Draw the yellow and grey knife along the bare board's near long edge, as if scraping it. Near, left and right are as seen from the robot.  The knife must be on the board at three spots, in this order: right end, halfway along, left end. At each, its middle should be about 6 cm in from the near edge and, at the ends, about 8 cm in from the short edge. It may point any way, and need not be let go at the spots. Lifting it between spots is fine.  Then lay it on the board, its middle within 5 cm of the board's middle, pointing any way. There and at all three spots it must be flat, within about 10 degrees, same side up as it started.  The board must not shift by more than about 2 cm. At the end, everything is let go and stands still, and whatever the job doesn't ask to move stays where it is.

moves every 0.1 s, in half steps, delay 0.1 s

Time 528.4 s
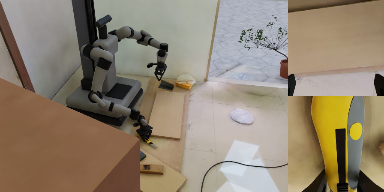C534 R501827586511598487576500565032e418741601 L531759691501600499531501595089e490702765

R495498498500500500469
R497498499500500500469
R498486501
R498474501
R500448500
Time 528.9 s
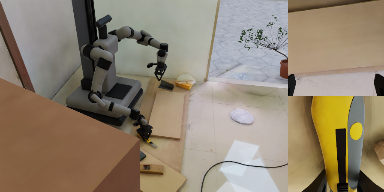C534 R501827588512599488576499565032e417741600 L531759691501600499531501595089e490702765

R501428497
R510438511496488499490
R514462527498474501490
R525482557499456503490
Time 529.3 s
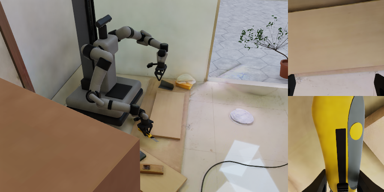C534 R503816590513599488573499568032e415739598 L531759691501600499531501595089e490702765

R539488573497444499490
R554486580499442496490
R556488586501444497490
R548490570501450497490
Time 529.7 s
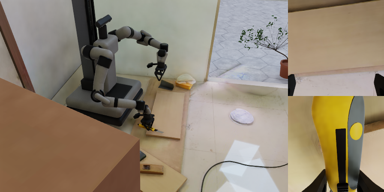C534 R509815606515599493542501591032e423737598 L531759691501600499531501595089e490702765

R539492550501456497490
R526510527499476498490
R519528519497494499490
R511530513
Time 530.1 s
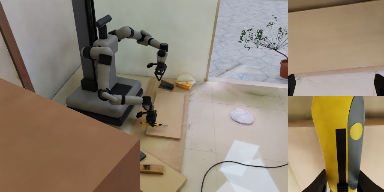C534 R515817615517599496518501598032e433736601 L531759691501600499531501595089e490702765

R503526509
R504518501
R503516497
R504506501
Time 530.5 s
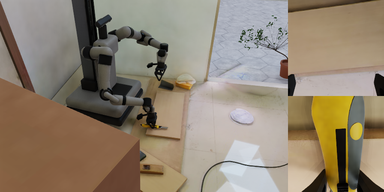C534 R515822616516599496518501598032e435737603 L531759691501600499531501595089e490702765

hold
hold
hold
R500500500500500500523 L500500500500500500465
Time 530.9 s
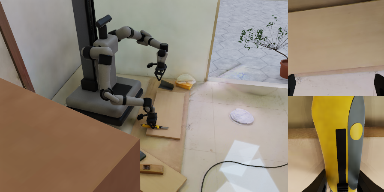C534 R516823616517599496518500598032e435737604 L531759691501600499531501595089e490702765

R500500500500500500523 L500500500500500500465
R500500500500500500521 L500500500500500500478
hold
hold
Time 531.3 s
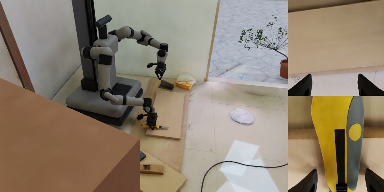C534 R516823617517599496518500598053e435737604 L531759691501600499531501595052e490702765

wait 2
R500488500 L497506491
R500478500 L495512480
R501448496 L491528457499496498500
R497426486 L483542440499496496500e515518469
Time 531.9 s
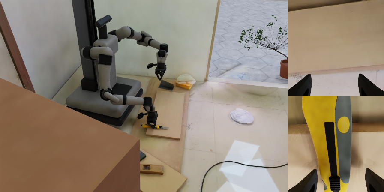C534 R517820618517598498518499598053e435737603 L531760688503600498530501595052e491704763

R483424459497504499500 L472560416499496496500e518528455
R473432442498506501500 L477556400498496494500
R453452409497510503500 L485552393497492492500
R445464392495514504500 L472562391496494495500
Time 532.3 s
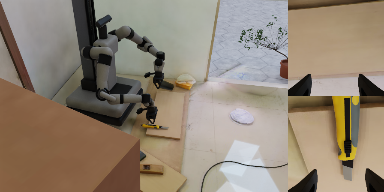C534 R514805611518598498522498598053e429733596 L527771671507600498526500596052e493712754

R439468384496516501500 L462572395497496497500e510544422
R439468388498514501500 L467570395499494496500e513528419
R440466392498514501500 L478558391497494492500
R443466393499514503500 L487550386495492491500
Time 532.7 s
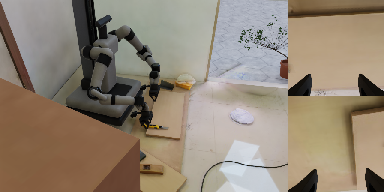C534 R504798589517598494533500595053e419725587 L520786652510600499522499598052e494722739

R453470409499512503500 L472558385496494495500
R457474420499510503500 L457570390497496499500e487530398
R465486449501506502500e479466482 L463568390494496496500e485520397
R473492465501504502500e487474488 L472562393495494493500
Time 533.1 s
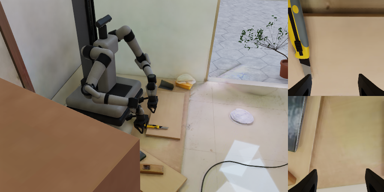C534 R496792572517598492540500592053e412717582 L516799631514599498517499599052e491730720

R486496486 L483560417496494495500
R492500496 L477568442
L487556475
L491538493
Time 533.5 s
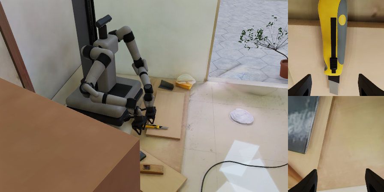C534 R494792569516598492541500591053e411715581 L513812617518598497514500599052e487732704

R499498496 L496516495
R499498496 L499500492
hold
hold
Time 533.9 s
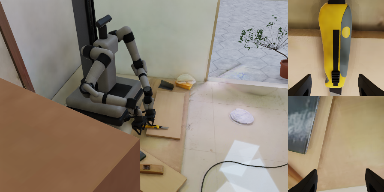C534 R494792569516598493541500591053e411715581 L513815617518598497515500599052e486733701

hold
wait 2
L494510500500502500500
L491516503
L489528506
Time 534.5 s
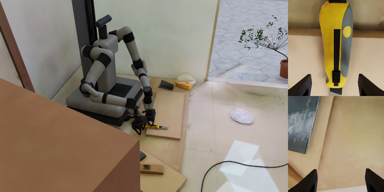C534 R493792569516598493541500591053e411715581 L513816617518598496515501599052e486733701

L491534503501502502500
L492530503
L493520498
L499506496
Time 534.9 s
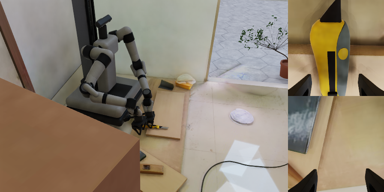C534 R493792569516598492541500591053e411715581 L512821618517598497515500599052e485734700

L497502497
hold
hold
hold
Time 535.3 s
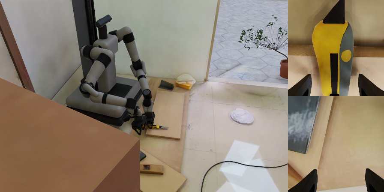C534 R493792569516598493541500591053e411715581 L511822617517598497515501599052e484734699

hold
L500500500500502500460
L500500500500502500460
L500500500500500500460
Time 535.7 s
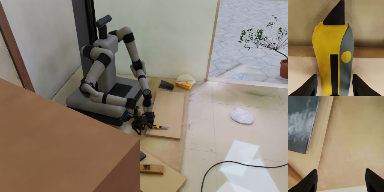C534 R493792569516598493541500591053e411715581 L511822617517599496516501599036e484734699

L500500500499500498469
L502500499499500498469
L503500501500500500469
L503498508
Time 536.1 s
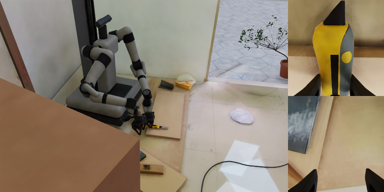C534 R493792569516598493541500591053e411715581 L511822617517598496516501599032e485734699

L504498518501500502490
L512500547502500506490
L517500566503502509490
L528500585505504509490
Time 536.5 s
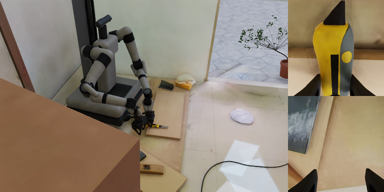C534 R493792569516598493541500591053e411715581 L511822623513599495517502598032e486734705

L534498594505502509490
L532498597505500507490
L529498594
L524498591
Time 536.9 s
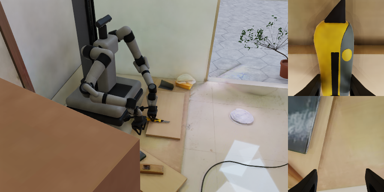C534 R493792569516598493541500591053e411715581 L516822638508600498518501598032e490732717

L520498591
L520498591501502502490
L516500588
L517500577503500501490
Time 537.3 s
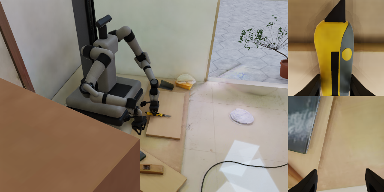C534 R493792569516598493541500591053e411715581 L520822656507600498518501598032e491729730

L513500567503500503490
L510500558
L510502558
L511502560501500504490
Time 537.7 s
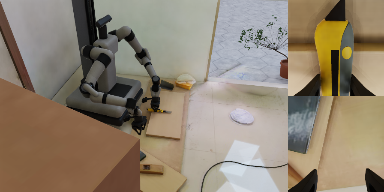C534 R493792569516598493541500591053e411715581 L522822667506600498518501598032e492726738

L511502560
L513498559
L515498565
L515498577
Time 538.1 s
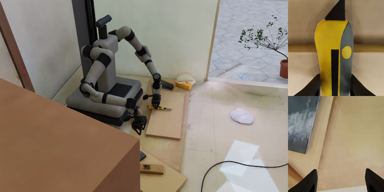C534 R493792569516598493541500591053e411715581 L523822677504600497519502598032e491722745

L516496588
L520496597
L522496596504500501490
L521498594
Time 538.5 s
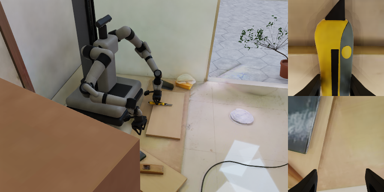C534 R493792569516598493541500591053e411715581 L526822693503600498519502598032e490717752

L523496589
L525496595503498501490
L524498596503498503490e492486526
L521500588504500505490e493492517
